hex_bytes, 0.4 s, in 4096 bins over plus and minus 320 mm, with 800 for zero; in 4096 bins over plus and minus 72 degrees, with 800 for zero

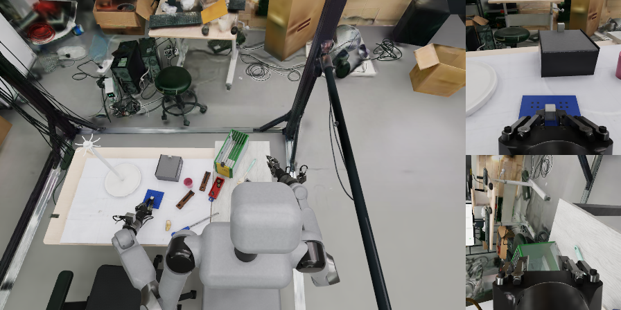R 174 1207 611, -35 45 82, 18 89 -41, 44. L -466 1346 441, 18 51 84, 98 0 -20, 16. Camera 1365, -1 88 47, 100 1 0

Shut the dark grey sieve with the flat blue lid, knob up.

7FE8008047FE7FD7FC7E08588027C7800800800F3F
